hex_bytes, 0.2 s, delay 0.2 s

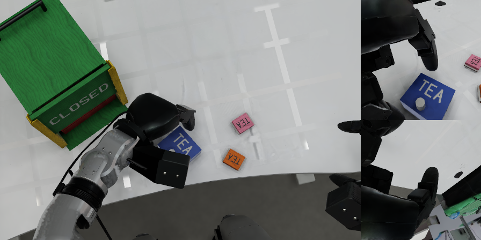R 257 770 134, -58 74 35, 13 -34 93, 69, tips -12 46 131, -11 127 129, -47 46 61. L -12 891 174, 25 94 -23, -70 1 -71, 71, tips -4 -42 129, -4 -125 136, -43 -44 60. Camera 951, 0 97 24, 100 0 0

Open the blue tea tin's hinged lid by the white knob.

8008008008008008003C58008008008008008008008008007C18797E495D9E3669A9581A7897F981C8737F7800800800
